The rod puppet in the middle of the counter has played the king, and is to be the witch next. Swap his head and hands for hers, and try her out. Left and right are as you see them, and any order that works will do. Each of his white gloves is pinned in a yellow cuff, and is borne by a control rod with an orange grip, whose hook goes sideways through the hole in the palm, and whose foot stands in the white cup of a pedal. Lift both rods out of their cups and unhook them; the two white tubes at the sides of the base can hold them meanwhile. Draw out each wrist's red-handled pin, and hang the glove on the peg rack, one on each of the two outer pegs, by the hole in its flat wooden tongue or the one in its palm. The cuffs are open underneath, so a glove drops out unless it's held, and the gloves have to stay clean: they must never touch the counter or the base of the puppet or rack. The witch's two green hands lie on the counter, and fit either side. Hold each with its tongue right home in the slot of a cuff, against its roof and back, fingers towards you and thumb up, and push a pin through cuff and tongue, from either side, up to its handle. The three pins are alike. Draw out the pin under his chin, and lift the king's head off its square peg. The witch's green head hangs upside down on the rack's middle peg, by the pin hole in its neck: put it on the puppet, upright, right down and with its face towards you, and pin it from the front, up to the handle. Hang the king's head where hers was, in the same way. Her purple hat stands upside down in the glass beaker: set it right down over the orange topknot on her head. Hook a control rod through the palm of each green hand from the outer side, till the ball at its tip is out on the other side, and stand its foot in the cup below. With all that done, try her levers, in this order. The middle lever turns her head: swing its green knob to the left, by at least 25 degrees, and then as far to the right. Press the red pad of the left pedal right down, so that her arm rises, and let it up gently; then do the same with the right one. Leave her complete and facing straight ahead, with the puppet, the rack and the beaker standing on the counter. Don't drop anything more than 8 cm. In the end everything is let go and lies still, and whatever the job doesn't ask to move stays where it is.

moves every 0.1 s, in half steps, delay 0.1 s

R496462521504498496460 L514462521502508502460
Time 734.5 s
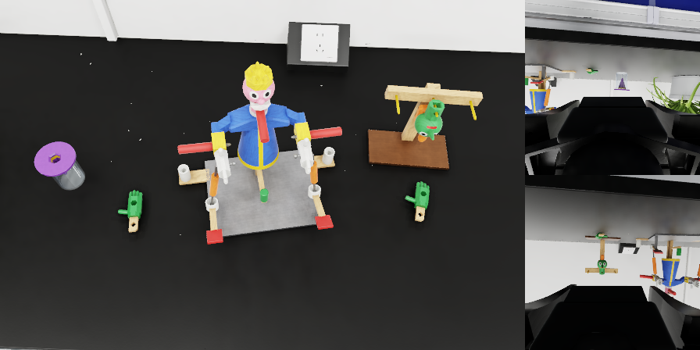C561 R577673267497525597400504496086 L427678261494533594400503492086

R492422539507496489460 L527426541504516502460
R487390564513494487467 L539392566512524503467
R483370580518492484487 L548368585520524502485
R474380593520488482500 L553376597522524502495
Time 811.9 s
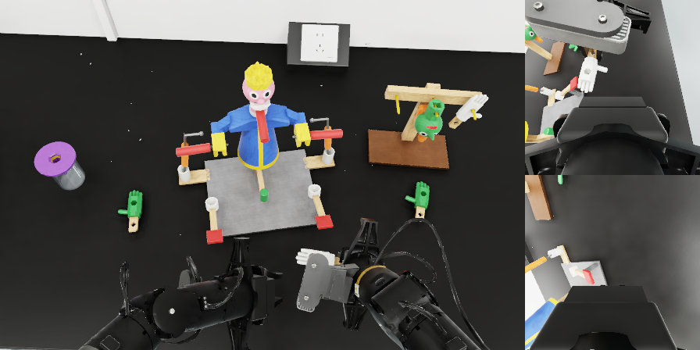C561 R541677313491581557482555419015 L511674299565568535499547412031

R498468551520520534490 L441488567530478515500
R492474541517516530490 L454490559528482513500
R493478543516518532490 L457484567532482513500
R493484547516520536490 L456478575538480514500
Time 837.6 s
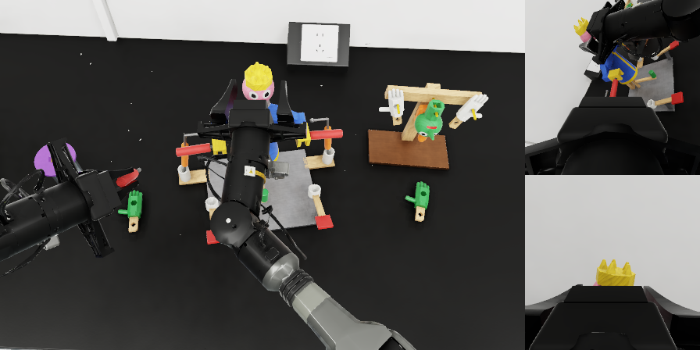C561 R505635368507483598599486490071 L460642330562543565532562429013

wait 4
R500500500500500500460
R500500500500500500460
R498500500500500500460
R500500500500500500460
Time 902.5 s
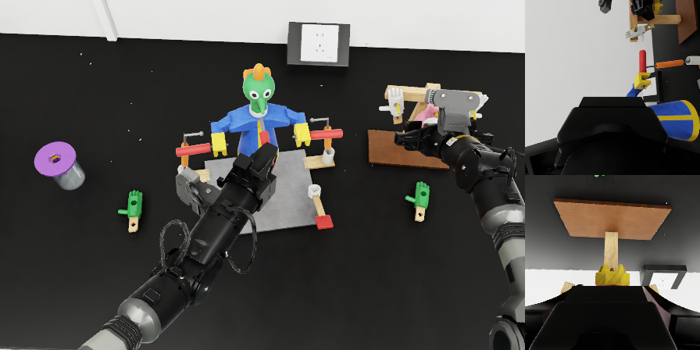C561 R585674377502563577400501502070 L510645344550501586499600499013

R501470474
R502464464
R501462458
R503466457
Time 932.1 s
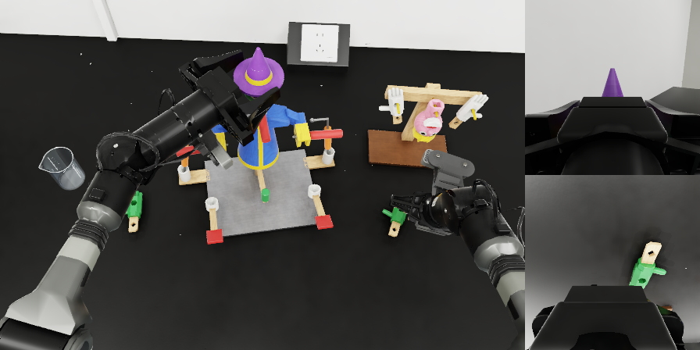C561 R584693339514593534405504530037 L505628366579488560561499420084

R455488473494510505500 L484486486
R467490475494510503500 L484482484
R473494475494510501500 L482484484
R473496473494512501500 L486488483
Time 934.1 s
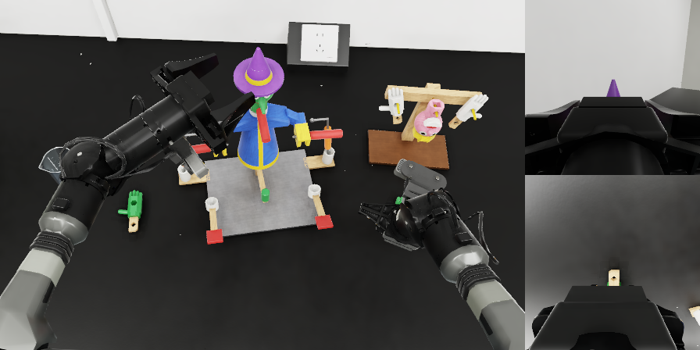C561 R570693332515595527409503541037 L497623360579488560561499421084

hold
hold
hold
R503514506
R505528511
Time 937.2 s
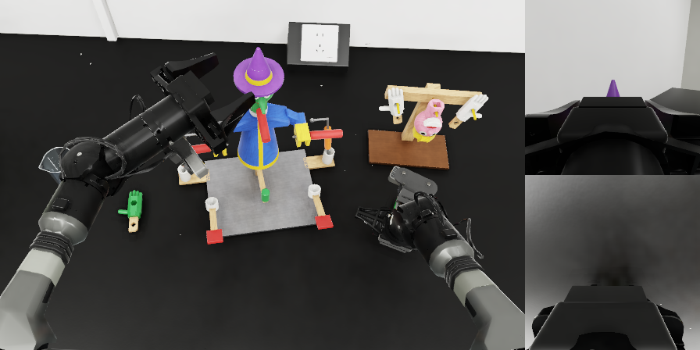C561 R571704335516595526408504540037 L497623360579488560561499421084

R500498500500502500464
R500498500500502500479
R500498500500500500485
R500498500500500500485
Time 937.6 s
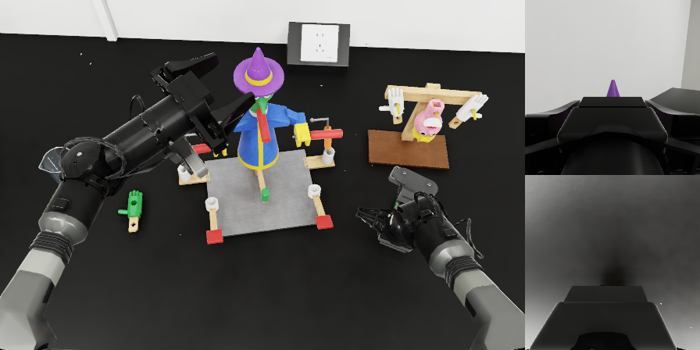C561 R571704335516595526409503541016 L497623360579488560561499421084

R500498500500500500485
R500480500 L496492504491498487460
R500464500 L491482509479496476460
R500450500 L483478514472492467474
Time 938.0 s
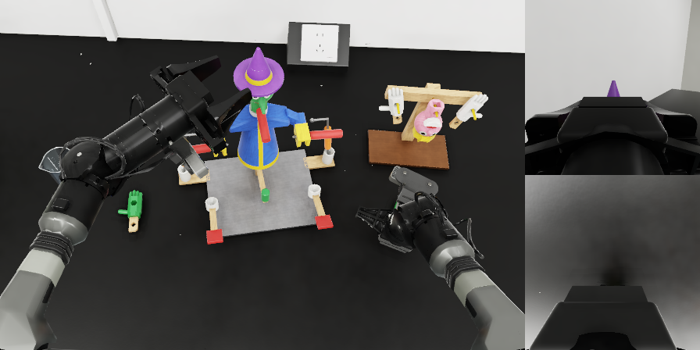C561 R572703335516595526409504541016 L496622360578486561561496421061

R500442500 L480478516466490464493
R489432495500492500490 L480484516468490465500
R479422490500484500490 L484488516470492469500
R474424487498480500490 L489492513475494475500
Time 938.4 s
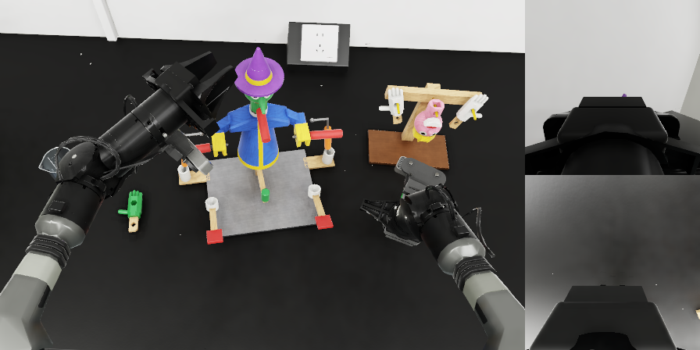C561 R572693334516595527408505539016 L493618362572482567562473427045

R462438484500470498490 L487494513473494473500
R452452481500460496490 L485496514468494469500
R446468482499454494490 L481496514466494464500
R444478482499452492490 L479496512466494464500
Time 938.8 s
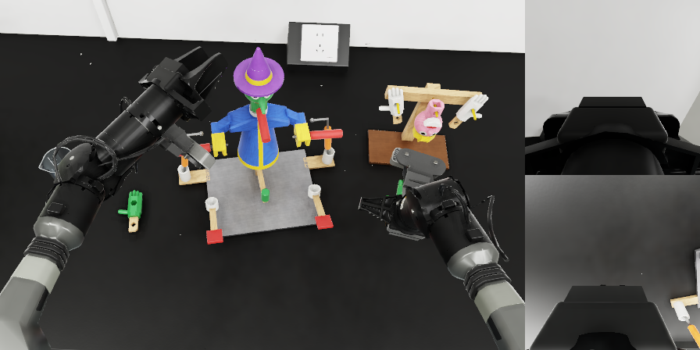C561 R567682332513594531402507521016 L488616365564481575559450437045

R444488482501452492490 L479498512468494463500
R445496480501452492490 L479500512468494463500
R446502482501452492490 L479502510468494463500
R444502486503452492490 L479504510470494461500
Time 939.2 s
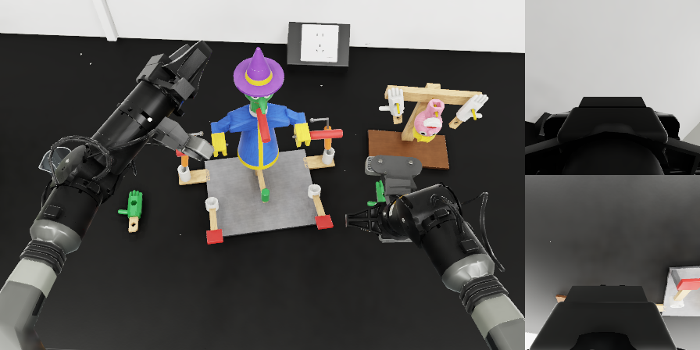C561 R561680329510594533401512498016 L484616368556482581551430449045

R444504486505452493490 L481506508470494463500
R444506486505452493490 L483506506472496463500
R444506484505452493490 L485508506472496463500
R444506484505452493490 L484506504474496463500
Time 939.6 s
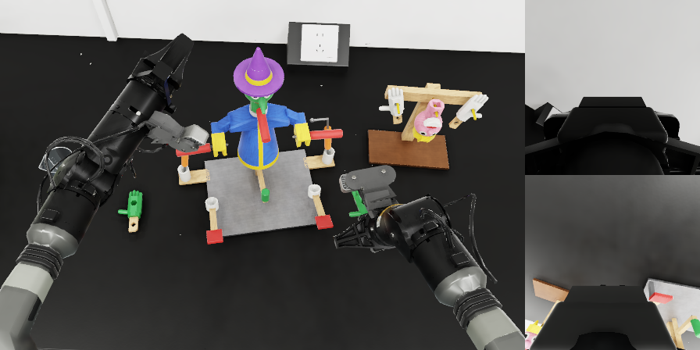C561 R553680326506593537407518469016 L477617370545486588534412469045

R444506484507452493490 L484508502474496463500
R444508484507452493490 L486508502474496463500
R444510484507452493490 L488510499476498462500
R444510482507452493490 L490510499476498462500
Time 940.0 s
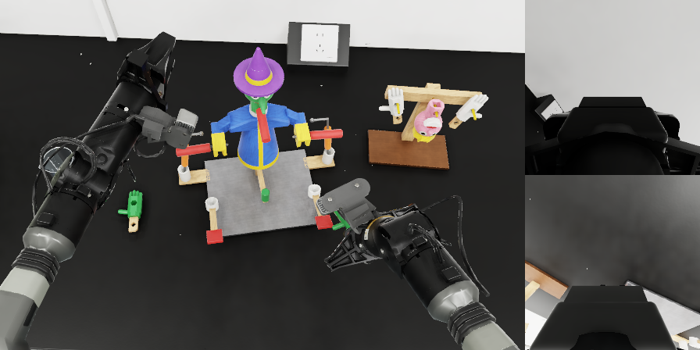C561 R548680323502592540417524449016 L472619371537491593517403484045

R446508482509454493490 L492510497478498464500
R445508480509454493490 L490512497478496464500
R445508480509454493490 L489512495480496464500
R445508478509454493490 L491512495480496464500
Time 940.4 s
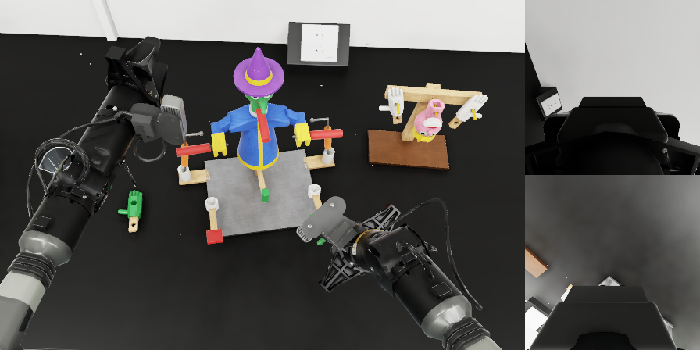C561 R541681318496590544438532428016 L467623371528500596492400502045

R447506478509454493490 L493512495480496464500
R447506478509454493490 L495512494482496464500
R449504475511454493490 L497512492482496464500
R449504475511456495490 L497512492482496466500
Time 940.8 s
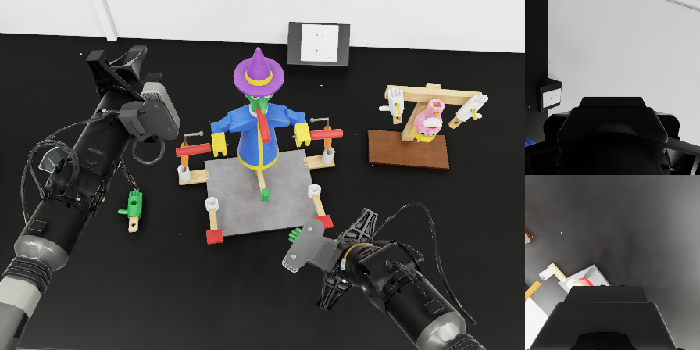C561 R536681315491589546458538418016 L463627371523507597471405514045

R453502477510460495490 L499514490484496466500
R456502481510464497490 L499512490484496466500
R462502486506474499490 L503514490484496466500
R469504489504480502490 L503514490484494466500
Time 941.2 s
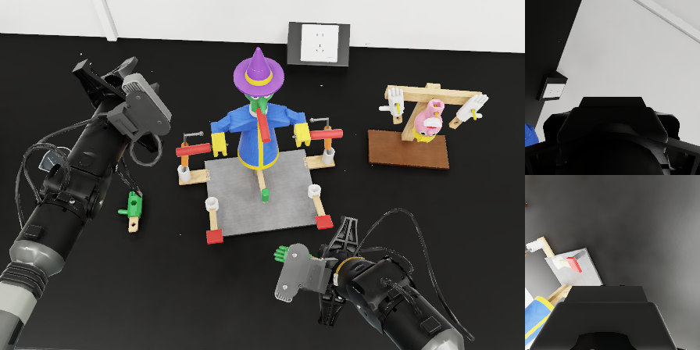C561 R531681310485587547480544413016 L461631369518517597449418524045

R475504495502490504490 L505512489487496469500
R478506498500494504490 L507510491489496475500
R480506500501498506490 L508506495494498481500
R482506502501500506490 L510504495496498484500
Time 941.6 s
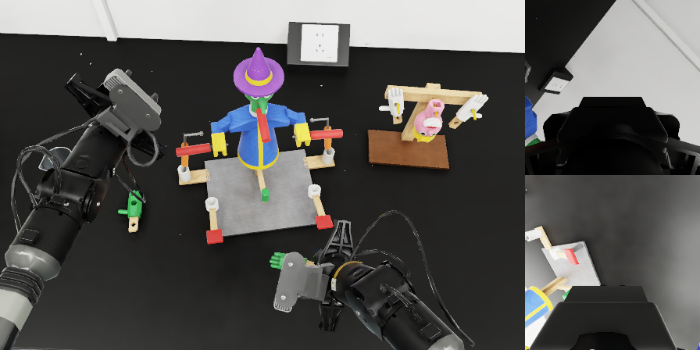C561 R530680309483586548486546412016 L459636366517526595431434530045

R482506502501500506490 L510502495496498486500
R482506502499500506490 L510502495496498486500
R486508502 L510502497499498488500
R490508501 L510496501
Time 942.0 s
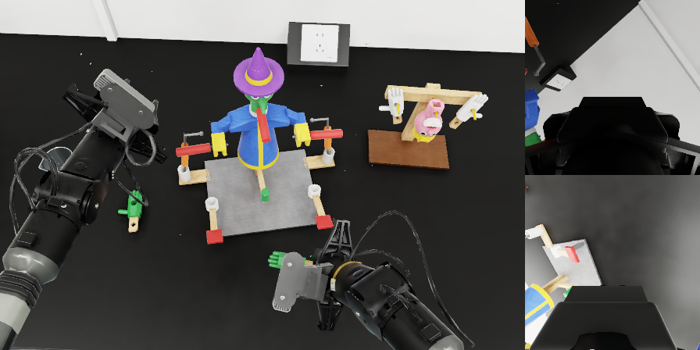C561 R529680309482586548486546412016 L459638365516531594422446531045

R492506503 L510492503506502503500
R496504502 L511488505509504509500
L511488505509506511500
L511486507511506511500
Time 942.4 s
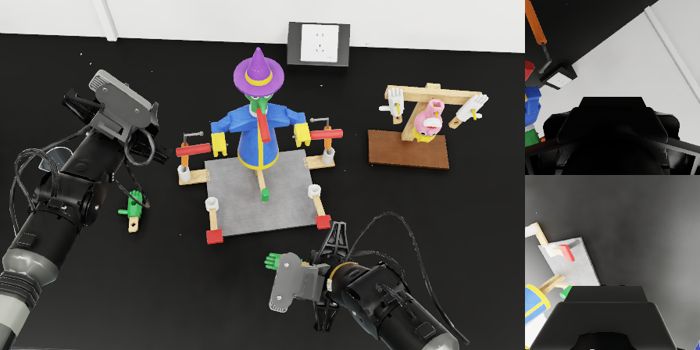C561 R527681309481586547485545412016 L459639364516533593418451531045

L511486507511506513500
L509486507511504511500
L507488505509504507500
L505492506507502505500
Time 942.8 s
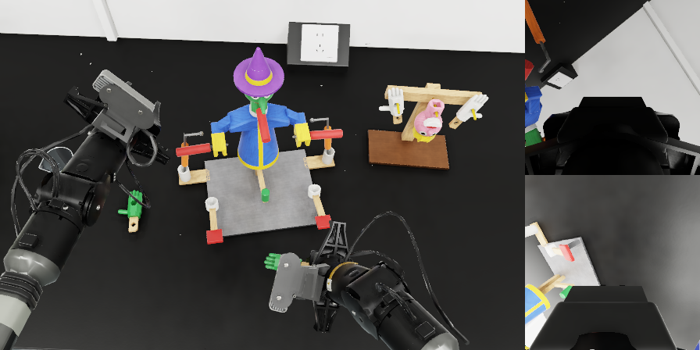C561 R527681309481586547486545412016 L460638364516531594421447531045

L502498504
hold
hold
L500514496490496485500
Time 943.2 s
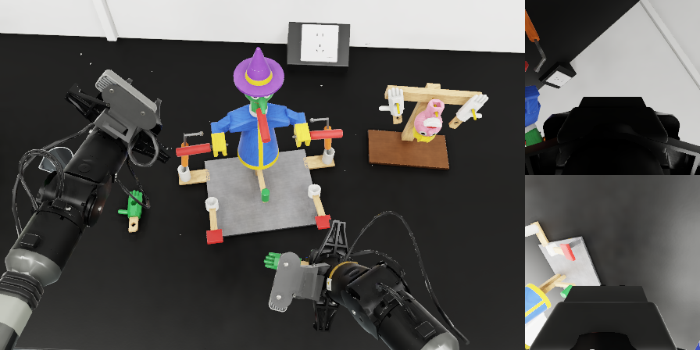C561 R527681309481586547486545412016 L460637365517529594422445531045

L499522488483492472500
L500532480476488462500
L499540476469488459500
L501542470467488459500
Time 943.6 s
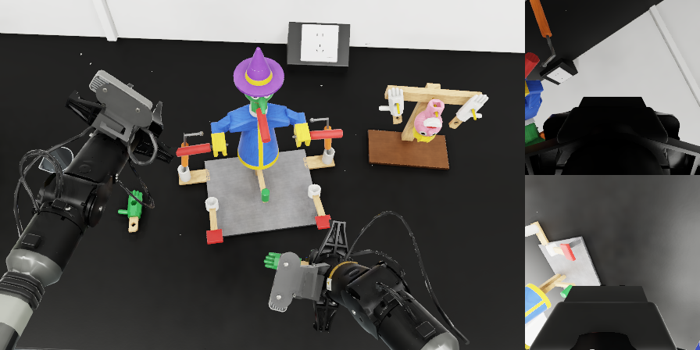C561 R527681309481586547486545412016 L460641363517534592413462530045

L504538467467488459500
L506538465467486459500
L508538465468486461500
L510540463468486461500
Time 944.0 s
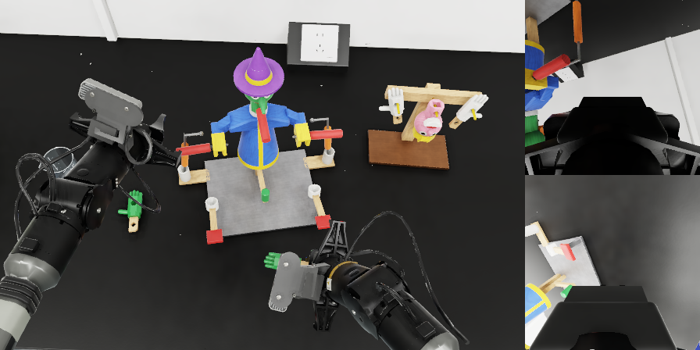C561 R527681309481586547486545412016 L461646359519544588405486527045

L512542460468486461500
L516542458468488461500
L517542458466488462500
L519542458464488462500
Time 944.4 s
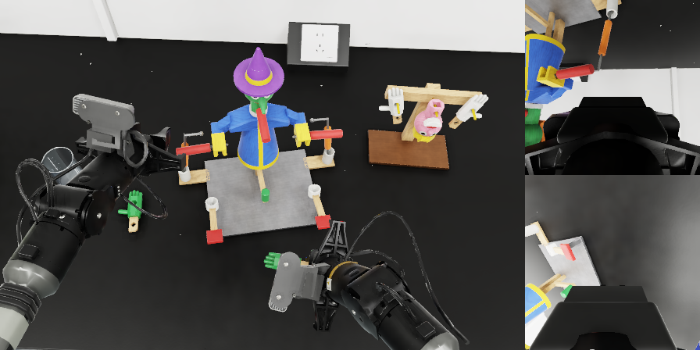C561 R527681309481586547486545412016 L464651354522552583402511519045

L521544455464488462500
L523544453464488462500
L527544451462488462500
L529544449462488464500
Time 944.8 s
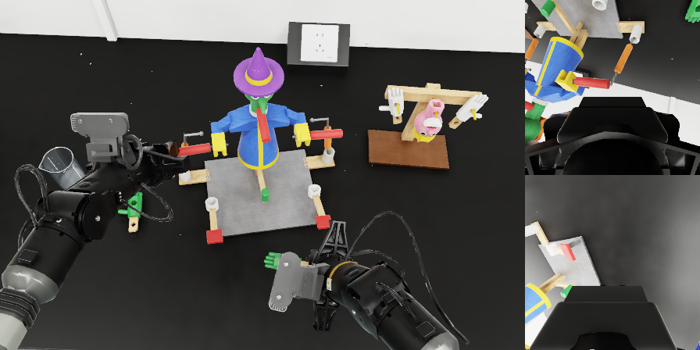C561 R527681309481586547486545412016 L467654349527558577406532509045

L530544446460488464500
L532546446458488464500
L534546444458488464500
L536544442458488464500
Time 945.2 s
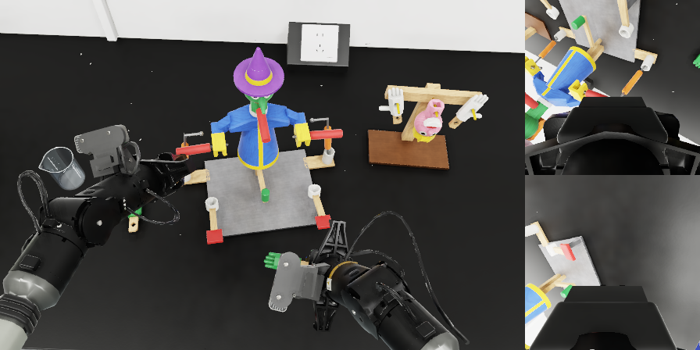C561 R527681309481586547486545412016 L471658344533564570414550494045

L538544440456490465500
L540544439454490465500
L541544437454490465500
L545544433452490465500
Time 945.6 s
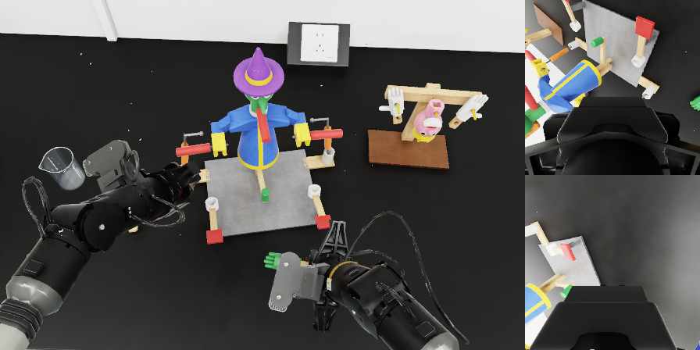C561 R527681309481586547486545412016 L476662338540568562426564477045

L547544430452492467500
L547542430450492467500
L549542430448492467500
L550542428448492467500
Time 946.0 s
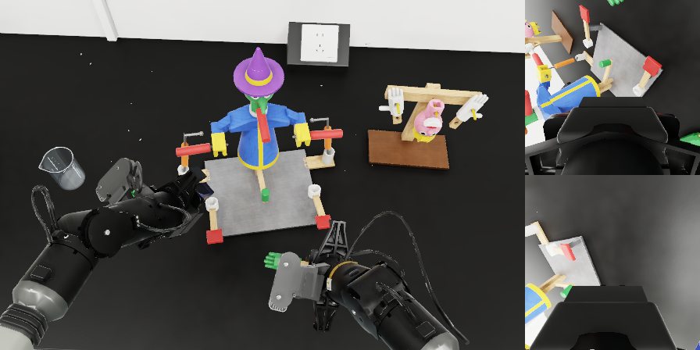C561 R527681309481586547486545412016 L482665331547571553441570459045

L552542426446494468500
L554542424444494468500
L556540423444494466500
L558542423442494468500
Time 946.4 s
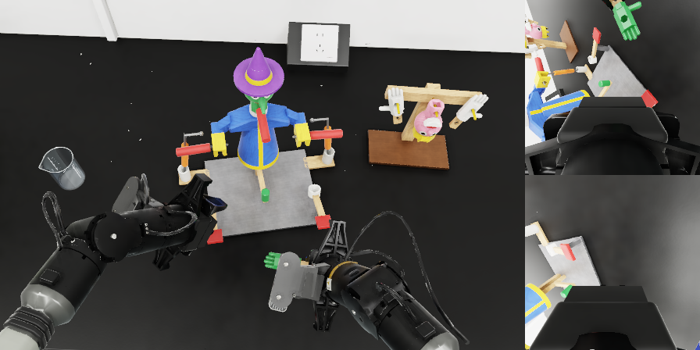C561 R527681309481586547486545412016 L489667325555571544457569442045

L560544421440496468500
L560544423440496468500
L556546427445498472500
L549542434451500475500
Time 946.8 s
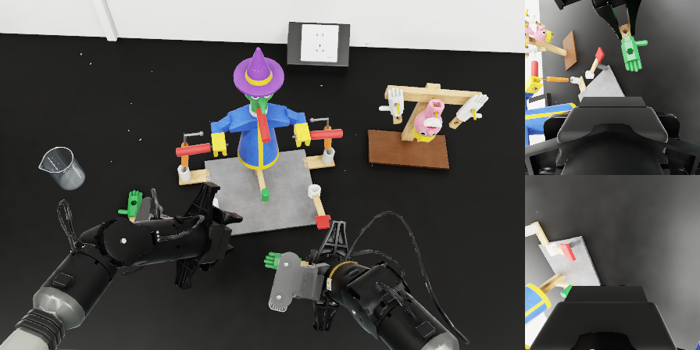C561 R527681309481586547485545412016 L496670319562569536474562426045

L546536441455504479500
L542534445460506480500
L538530445462506482500
L536528446464508484500
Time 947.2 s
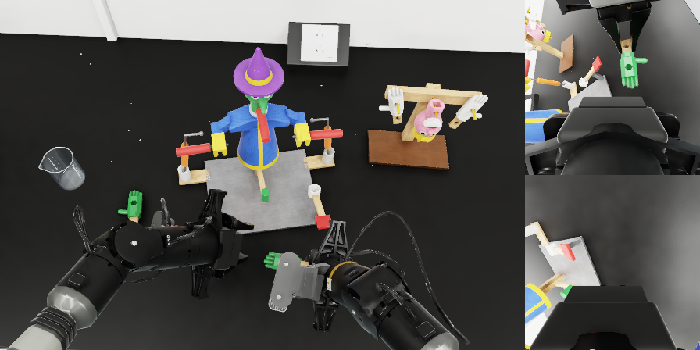C561 R527681309481586547485545412016 L502673317567567531483555418045

L532526446466508486500
L531526448468510487500
L533524450470510487500
L535524452470508485500
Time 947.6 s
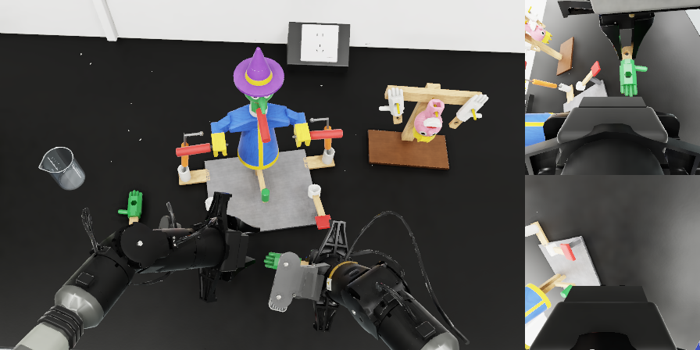C561 R527681309481586547485545412016 L504674316569567530486552416045

L529522453470510487500
L523520455475510489500
L517518458477510490500
L517516458477510490500
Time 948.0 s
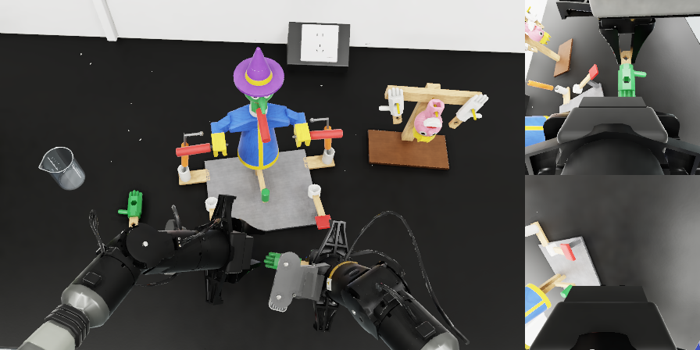C561 R527681309481586547485545412016 L506675315570566528488550414045

L516516458477510492500
L515516456477510492500
L514514460479510494500
L512510464483510494500
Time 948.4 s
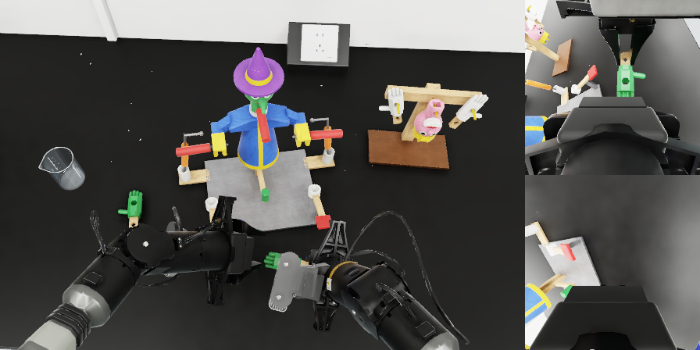C561 R527681309481586547485545412016 L506675314571565526489547412045

L509506471490510497500
L506502479494508499500
L503500488496506498500
L501500494
